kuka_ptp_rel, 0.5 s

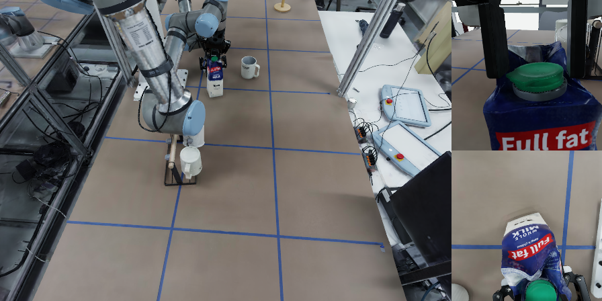R joints 24 -50 114 -103 114 164, 300 -23 214, -9 19 -98, -100 -2 9, 40. L joints -14 -119 -80 -179 -92 -8, 295 -29 104, 17 -87 -46, -98 -19 0, 77. Camera 413 -1071 916, -3 57 -82, 100 6 0

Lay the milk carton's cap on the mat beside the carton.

R: PTP_REL {A1 -0.05, A2 0.00, A3 -0.01, A4 0.02, A5 0.01, A6 0.03}
R: GRIP(0.2)
L: GRIP(76.2)
